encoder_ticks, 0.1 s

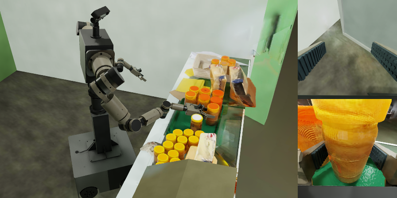R joints 128 -78 55 66 -44 -43 -103, 681 -517 86, 93 -28 -24, -28 -96 1, 60. L joints -81 -90 107 -99 24 43 -27, 514 445 -160, 70 3 -72, 2 -100 -2, 76. Base. Head -41 43. Camera -182 -1859 1256, 25 79 -56, 95 -31 0
3508,1164,2668,2799,1545,1555,878,60,1130,1021,3266,927,2322,2539,1744,76,0,0,2048,1583,2538

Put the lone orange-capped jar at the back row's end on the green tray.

3506,1163,2669,2796,1542,1557,881,19,1130,1021,3266,927,2322,2539,1744,76,0,0,2048,1583,2537
